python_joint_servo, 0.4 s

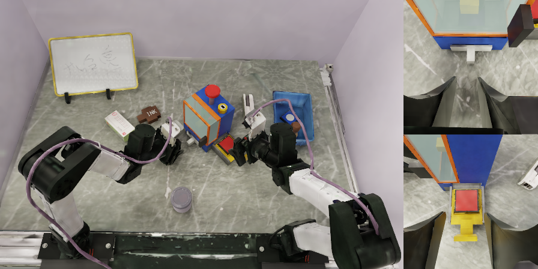R joints 15 70 23 18 -22 -11, 301 -160 96, 69 59 -43, 65 -76 0, 63. L joints -36 103 32 45 11 7, 322 36 37, 61 -68 -41, -75 -66 -2, 34. Camera -175 -14 938, 52 -3 -86, 1 -100 4
right.servo_j([0.268, 1.221, 0.403, 0.321, -0.387, -0.197])
right.gripper.move(0.063)
left.servo_j([-0.634, 1.798, 0.554, 0.789, 0.189, 0.125])
left.gripper.move(0.034)

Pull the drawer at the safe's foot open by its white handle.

left.servo_j([-0.640, 1.805, 0.560, 0.840, 0.204, 0.107])
